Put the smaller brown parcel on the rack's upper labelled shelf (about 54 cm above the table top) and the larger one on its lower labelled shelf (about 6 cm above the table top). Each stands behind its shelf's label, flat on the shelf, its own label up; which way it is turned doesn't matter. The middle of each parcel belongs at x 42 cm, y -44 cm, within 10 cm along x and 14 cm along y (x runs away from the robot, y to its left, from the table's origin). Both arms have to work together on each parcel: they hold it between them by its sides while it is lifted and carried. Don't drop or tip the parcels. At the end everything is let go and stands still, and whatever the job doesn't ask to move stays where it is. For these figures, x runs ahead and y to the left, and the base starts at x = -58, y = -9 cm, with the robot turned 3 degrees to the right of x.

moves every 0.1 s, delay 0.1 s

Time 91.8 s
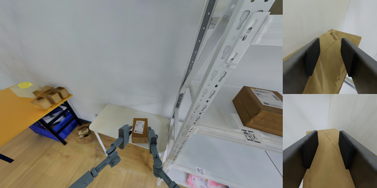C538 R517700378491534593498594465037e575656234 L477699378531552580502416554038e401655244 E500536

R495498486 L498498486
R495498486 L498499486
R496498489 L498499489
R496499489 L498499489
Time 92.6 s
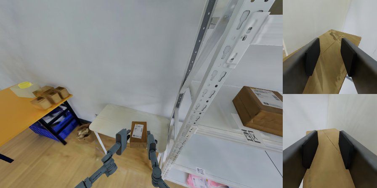C538 R514698367491534593498594465037e576656227 L474697367531552580502416554038e397657234 E500536

R495498486 L498498486
R496498490 L499499489
R496498489 L499499489
R496499487 L498499487
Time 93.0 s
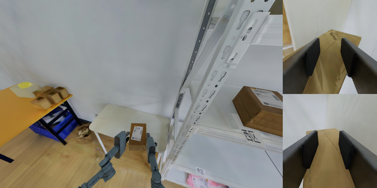C538 R513698362491535593498594465037e577657222 L473697362531552580502416554038e396658230 E500536

R495499486 L498499486500501501500
R495498486500501500500 L498499486
R495498486 L498498486
R495498489e505501497 L498499488
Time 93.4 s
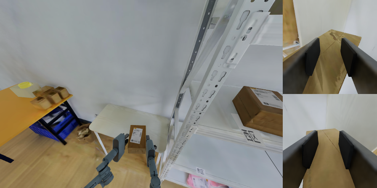C538 R511697357492534593498594465037e577657219 L472696357531552580503416554038e394658225 E500536

R496498489e506501498 L498499489
R495497487 L498498487
R495498486 L498498486
R495498486 L498499486
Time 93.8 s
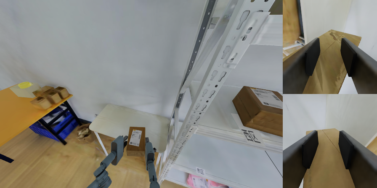C538 R510696351492535593498594465037e578657216 L470695352531552580503416554038e392658220 E500536

R495498487 L498498486
R495498487 L498498486
R496499489 L499499489
R496499489 L499499489
